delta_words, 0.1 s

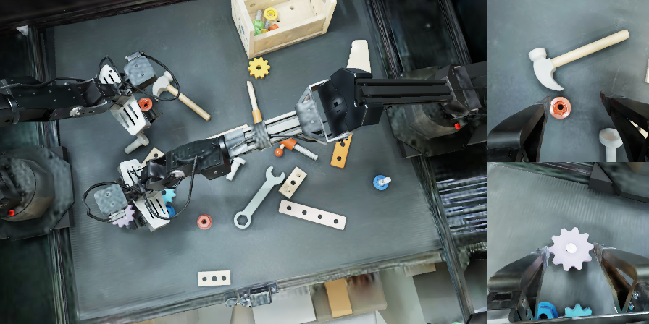R -271 817 48, -66 66 -38, -50 0 87, 53. L -220 803 296, 42 86 30, 56 3 -83, 59. Camera 862, -1 98 19, 100 1 0

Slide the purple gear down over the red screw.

R right 4 down 18 away 1 tipright 1 close 10 L right 0
